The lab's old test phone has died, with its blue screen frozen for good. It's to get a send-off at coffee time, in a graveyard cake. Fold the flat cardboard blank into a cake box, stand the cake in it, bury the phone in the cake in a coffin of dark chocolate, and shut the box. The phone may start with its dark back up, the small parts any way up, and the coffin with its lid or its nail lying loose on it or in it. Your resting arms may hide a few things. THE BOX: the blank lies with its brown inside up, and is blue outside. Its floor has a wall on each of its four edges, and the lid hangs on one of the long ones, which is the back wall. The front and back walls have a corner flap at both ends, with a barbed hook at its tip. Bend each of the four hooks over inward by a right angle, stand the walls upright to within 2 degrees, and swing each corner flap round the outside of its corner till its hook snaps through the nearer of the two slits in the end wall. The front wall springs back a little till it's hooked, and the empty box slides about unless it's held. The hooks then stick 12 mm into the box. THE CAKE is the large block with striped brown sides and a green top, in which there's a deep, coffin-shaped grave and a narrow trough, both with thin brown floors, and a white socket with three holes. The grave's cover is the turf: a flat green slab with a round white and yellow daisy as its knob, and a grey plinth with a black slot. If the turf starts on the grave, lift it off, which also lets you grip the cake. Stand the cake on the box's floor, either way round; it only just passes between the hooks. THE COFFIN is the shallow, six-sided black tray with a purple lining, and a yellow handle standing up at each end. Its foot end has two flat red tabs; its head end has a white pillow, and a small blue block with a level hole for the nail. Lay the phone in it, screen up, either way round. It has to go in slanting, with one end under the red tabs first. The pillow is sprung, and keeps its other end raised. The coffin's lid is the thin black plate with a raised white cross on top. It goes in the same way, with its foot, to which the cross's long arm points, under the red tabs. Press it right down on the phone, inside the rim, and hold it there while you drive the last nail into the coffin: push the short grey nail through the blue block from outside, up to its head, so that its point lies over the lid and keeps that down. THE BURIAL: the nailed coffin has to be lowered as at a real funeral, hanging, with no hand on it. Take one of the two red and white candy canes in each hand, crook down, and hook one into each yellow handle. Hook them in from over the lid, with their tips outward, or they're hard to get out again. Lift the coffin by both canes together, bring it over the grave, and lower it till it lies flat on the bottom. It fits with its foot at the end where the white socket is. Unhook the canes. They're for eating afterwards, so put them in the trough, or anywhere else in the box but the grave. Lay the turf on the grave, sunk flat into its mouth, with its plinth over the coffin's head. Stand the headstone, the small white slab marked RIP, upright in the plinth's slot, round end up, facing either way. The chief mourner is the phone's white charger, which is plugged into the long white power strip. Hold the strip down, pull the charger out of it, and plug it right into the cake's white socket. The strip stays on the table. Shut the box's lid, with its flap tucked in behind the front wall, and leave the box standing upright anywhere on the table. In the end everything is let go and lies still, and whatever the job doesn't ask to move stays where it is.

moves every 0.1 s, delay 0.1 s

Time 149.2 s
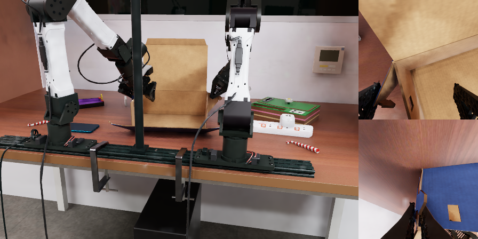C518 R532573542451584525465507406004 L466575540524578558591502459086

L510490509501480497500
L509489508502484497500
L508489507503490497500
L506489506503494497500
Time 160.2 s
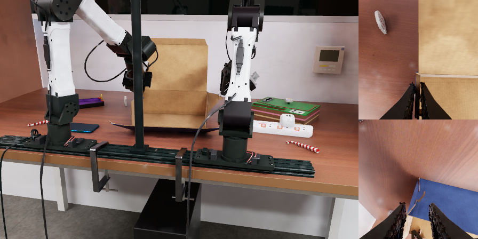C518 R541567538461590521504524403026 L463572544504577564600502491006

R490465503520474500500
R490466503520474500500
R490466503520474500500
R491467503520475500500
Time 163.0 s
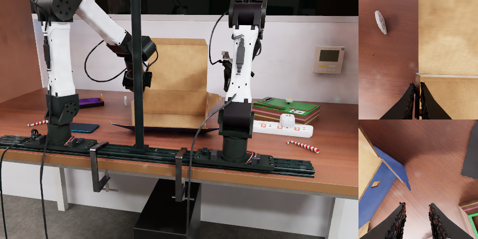C518 R547566535469591528584513553026 L463572544504577564600502491006

R488487497512481501500
R487487497512482502500
R488488498512481502500
R487487497511483503500
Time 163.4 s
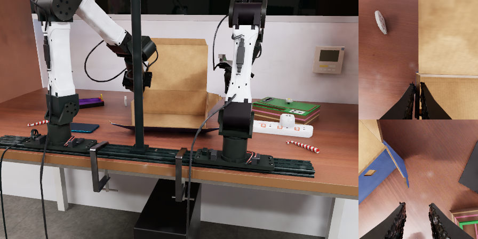C518 R547569535470591528572503569026 L463572544504577564600502491006

R487485498509488505500
R487484498507493507500
R486482499506497508500
R486482499505498508500
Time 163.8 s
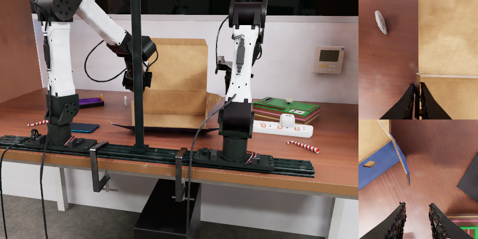C518 R548569534470591528566498575026 L463572544504577564600502491006

R486482499505499509500
R486481499505499509500
R485481499505499509500
R485481499505499509500
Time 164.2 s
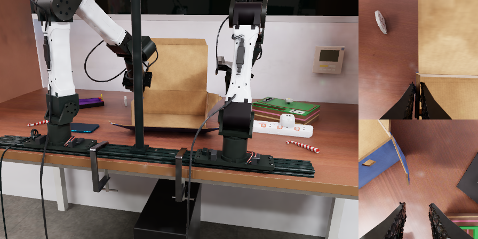C518 R548570534470591529565498576026 L463572544504577564600502491006

R485481499505499509500
R485481499505499509500
R485481499505499509500
R486483500504499509500
R487489500503499509500
R489495500501500508500
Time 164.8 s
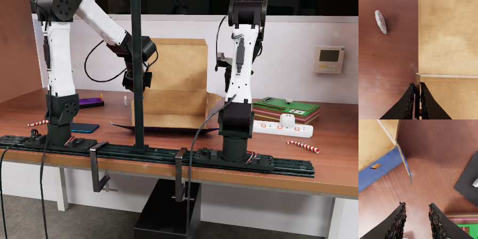C518 R547566534469590532565496576026 L463572544504577564600502491006

R490497499500500507500
R491496500500500507500
R491496500500500507500
R491496500501500506500
R491496500501500506500
R492496500500500506500
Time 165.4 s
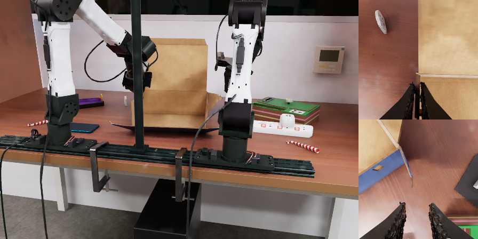C518 R546566534468589532565496576026 L463572544504577564600502491006

R492496501501500506500
R492496501501500506500
R492496501501500506500
R492496501501500506500
R492496501501500506500
R492496501501500506500
R492496501501500506500
R493496501500500505500
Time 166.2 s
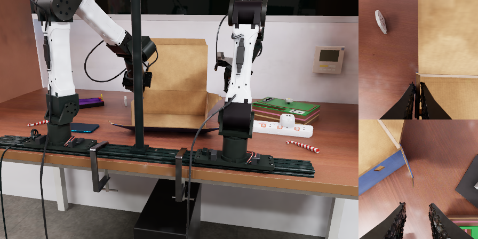C518 R546566534466588532564497576026 L463572544504577564600502491006

R495497500500500504500
R497498500
R498499500
hold
